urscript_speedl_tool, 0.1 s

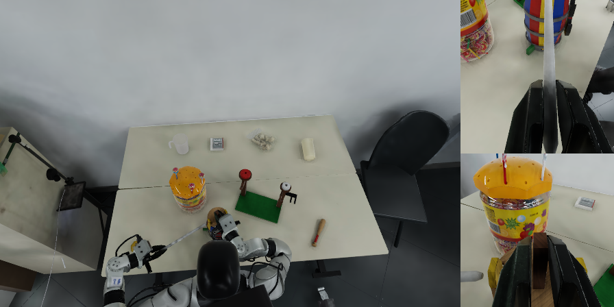R -49 957 374, -50 16 85, 86 0 51, 10. L -251 1003 252, 76 44 47, 53 -2 -85, 10. Camera 1159, 0 82 57, 100 0 0

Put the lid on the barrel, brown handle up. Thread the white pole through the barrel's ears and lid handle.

speedl(in_tool([-0.028, 0.001, 0.006, 0.00, 0.00, 0.00]), a=5) # right
rq_move(255) # right
speedl(in_tool([0.002, -0.009, -0.009, 0.05, 0.06, -0.06]), a=5) # left
rq_move(255) # left
